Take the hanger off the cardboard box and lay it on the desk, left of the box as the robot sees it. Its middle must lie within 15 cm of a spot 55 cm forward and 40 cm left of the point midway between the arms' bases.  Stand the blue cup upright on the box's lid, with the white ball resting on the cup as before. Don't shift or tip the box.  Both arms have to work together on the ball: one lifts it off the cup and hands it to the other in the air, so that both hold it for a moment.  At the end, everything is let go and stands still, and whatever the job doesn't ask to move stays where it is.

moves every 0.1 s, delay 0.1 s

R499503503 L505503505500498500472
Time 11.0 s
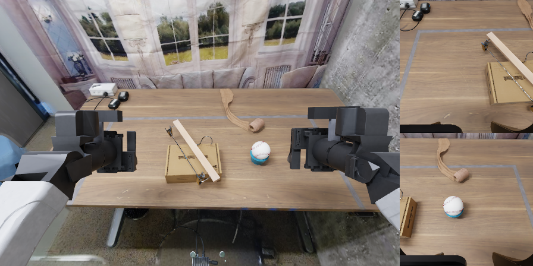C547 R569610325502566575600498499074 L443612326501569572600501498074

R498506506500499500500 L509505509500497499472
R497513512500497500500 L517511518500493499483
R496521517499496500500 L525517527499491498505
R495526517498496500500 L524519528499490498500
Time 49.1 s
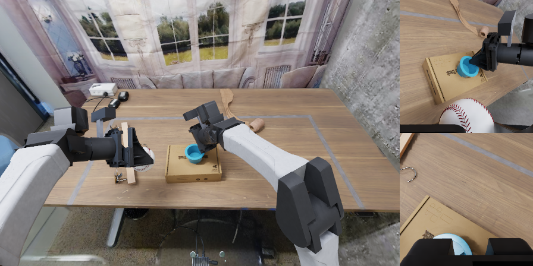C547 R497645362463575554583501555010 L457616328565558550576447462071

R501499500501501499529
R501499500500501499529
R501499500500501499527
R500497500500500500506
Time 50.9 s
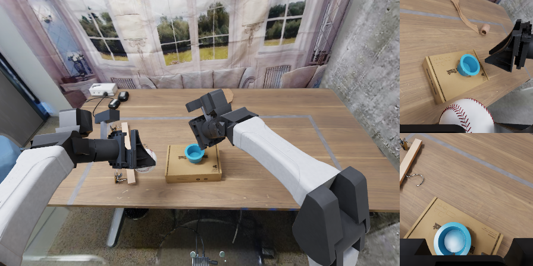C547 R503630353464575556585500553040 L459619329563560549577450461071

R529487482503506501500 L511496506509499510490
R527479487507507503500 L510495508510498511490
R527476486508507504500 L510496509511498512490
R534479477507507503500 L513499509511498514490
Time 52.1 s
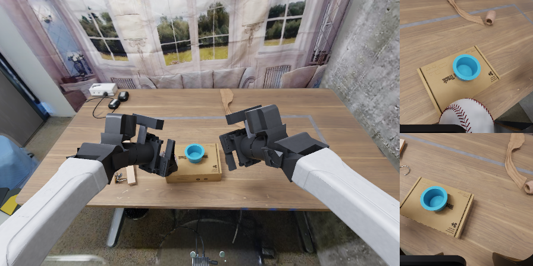C547 R527622334472570565592500539074 L472625331548568556585481450071

R513493493503503501500 L507492509511498509490
R512493494503503501500 L507492508510498508490
R511493495503503501500 L505490508510498507490
R509496495503502501500 L502490508509498506490
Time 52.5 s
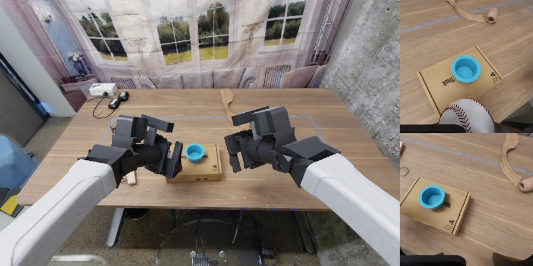C547 R529621332473569567593500538074 L476626332544569558585489449071

R507497497 L503491507509498506490
R505497498 L504492507509499506490
R504496500 L504492506508499505490
R504496500 L502491506507499504490
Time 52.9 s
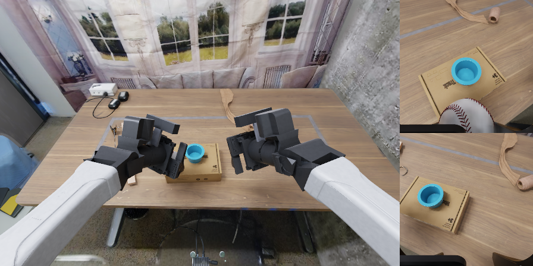C547 R530621332473569567593500537074 L477627333541569560586494449071

R504496500 L500490506507498503490
R503496501 L500490506506498502490
R502496501 L501490505506499502490
R501498502 L501490504505499501490
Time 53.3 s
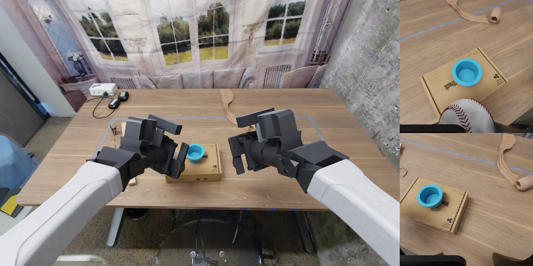C547 R531620331473568568593500537074 L477627333539568562586497449071

R500500501 L501491503505500501490
L500491502504500500490
L500493501503500500490
L500496501
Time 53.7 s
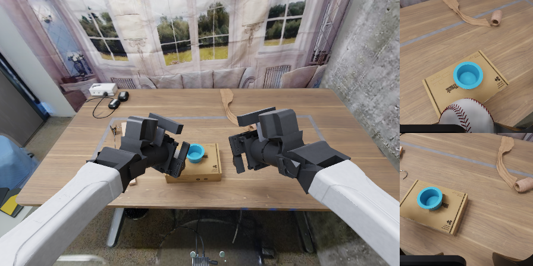C547 R531619332473567569593500536074 L477625334538566565586500449071

hold
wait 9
L505502506
L509502513
L518502525
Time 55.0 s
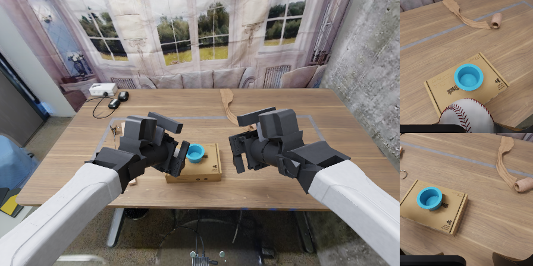C547 R531619332473567569593500536074 L478625335538566564586500449071

L524500535
L525497540
L525497541502498499490
L524497541502497498490
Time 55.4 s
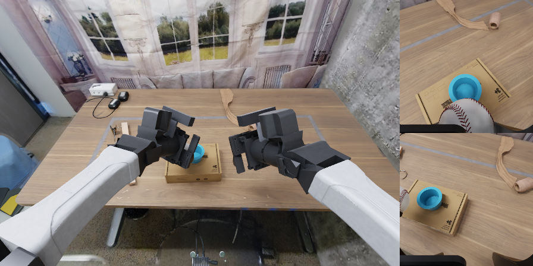C547 R531619332473567569593500536074 L485627345539568562585500447071

L522498539502497498490
L515498527502497498490
L510505520502497499490
L508509515502497499490
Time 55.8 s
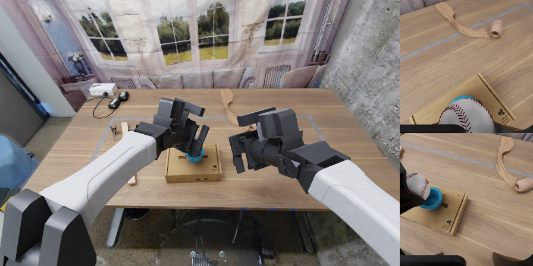C547 R531619332473567569593500536074 L491628353539567563585500447071

L508510516502497499490
L506512513501498499490
L504511510501498498490
L502508508502498498490
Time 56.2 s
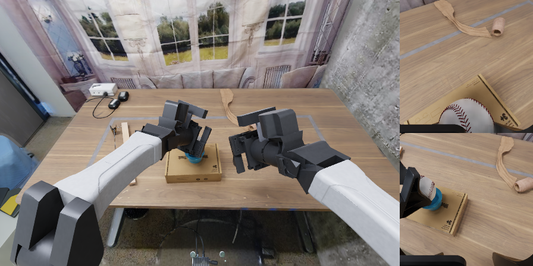C547 R531619332473567569593500536074 L492632356538567563585501447071

L501510507502497498490
L500514504
L500516503
L500515503
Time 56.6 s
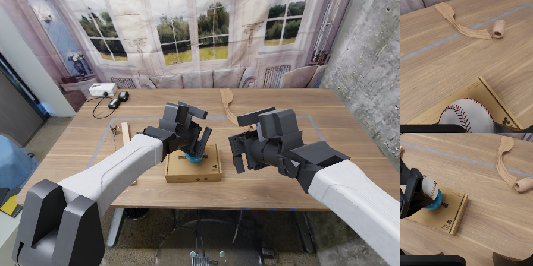C547 R531620332473567569593500536074 L493634356539566564585501448071

L500513504
L500511503
L500510503
L500509502
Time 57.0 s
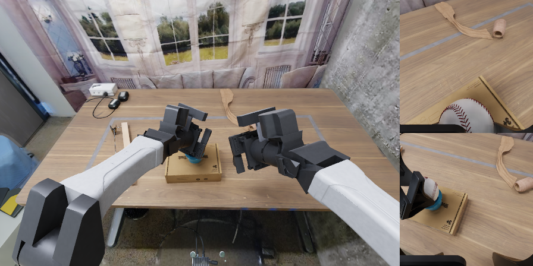C547 R531620332473567569593500536074 L493635357539565565585501448071

L500509502
L500510502
L500509501
L499507500
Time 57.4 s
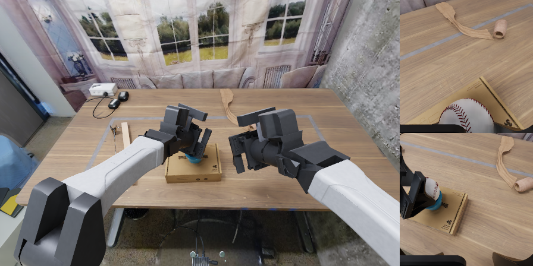C547 R531620332473567569593500536074 L493636357539565565586500449071

L500502500
hold
L500498501
L500498501
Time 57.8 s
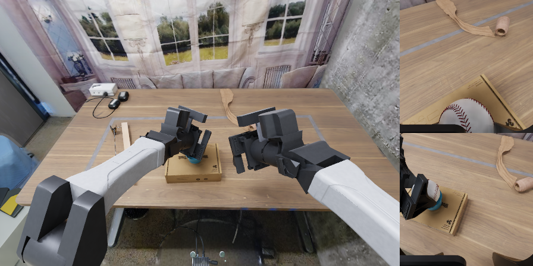C547 R531620332473567569593500536074 L493637357538566565586500450071

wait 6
L500499500500501500514
hold
hold
hold
hold
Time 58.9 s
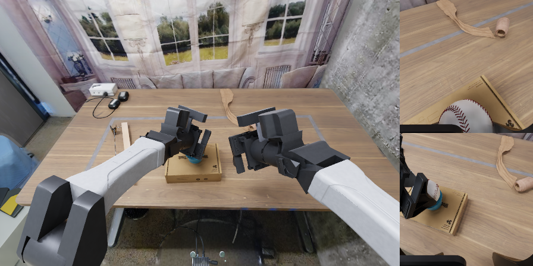C547 R531620332473567569593500536074 L493637357538565565586500450073

hold
L498498497
L497496495
L493487486
L489478478
L480465466
L472456457
L465461456
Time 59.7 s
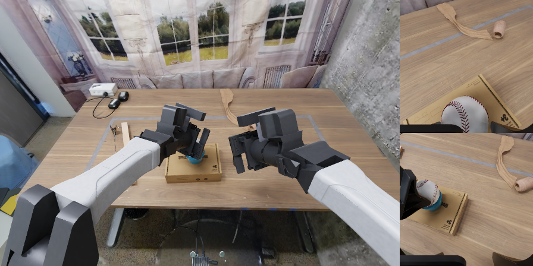C547 R531620332473567569593500536074 L490628352539563567586501449073

L462474459496500502500
L462490460493500503500
L473506467491501504500
L475510468491502503500
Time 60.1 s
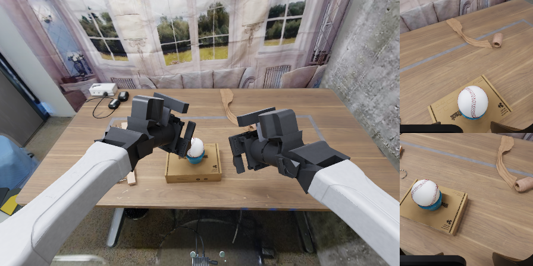C547 R531620332473567569593500536074 L480615344538560570587502450073

L477507470492502502500
L476504471493501502500
L478499474495501501500
L483500476495502501500
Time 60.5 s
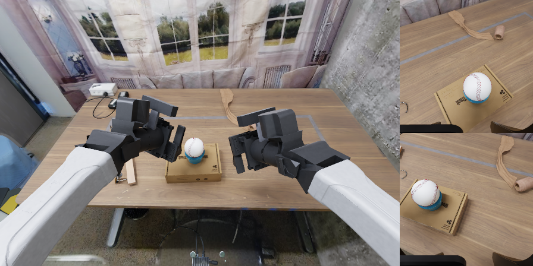C547 R531620332473567569593500536074 L474613340538563568587502450073

L486504478495502501500
L488507480494502501500
L490507481495501501500
L490507482495501501500
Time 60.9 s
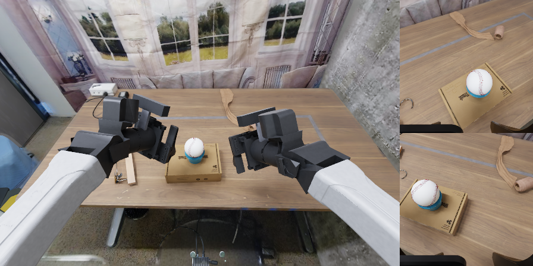C547 R531620332473567569593500536074 L470612337538563568586501450073

L490506482495501501500
L489505482495501501500
L491506484495501501500
L494506485496501501500
